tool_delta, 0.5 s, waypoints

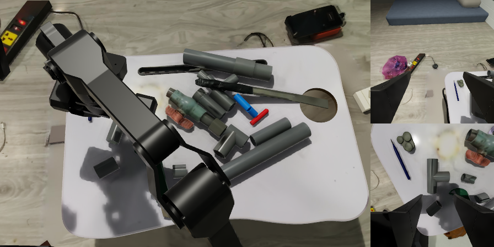R -144 729 282, 4 100 4, 96 -3 -27, 50. L -348 539 333, 0 61 79, 100 -1 1, 86. Camera 840, 0 94 34, 100 0 0

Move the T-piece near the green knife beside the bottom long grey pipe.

R494490528500493502499 L500500500
